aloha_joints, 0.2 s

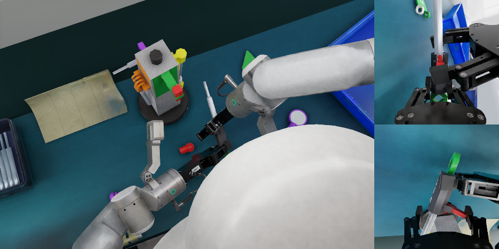R joints 80 48 -102 -120 -37 -32 51, 303 -65 96, 6 33 -94, -37 88 28, 68. L joints -3 44 57 -113 -89 16 -2, 252 -70 74, 27 -91 -30, -28 -38 88, 24. Camera 86 84 1034, 25 -10 -96, -37 -93 0
[-0.051, 0.765, 0.989, -1.970, -1.562, 0.279, -0.032, 0.34, 1.397, 0.834, -1.784, -2.100, -0.648, -0.559, 0.882, 0.98]

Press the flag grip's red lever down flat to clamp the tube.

[-0.051, 0.765, 0.989, -1.971, -1.562, 0.279, -0.032, 0.00, 1.416, 0.814, -1.788, -2.083, -0.679, -0.618, 0.875, 1.00]
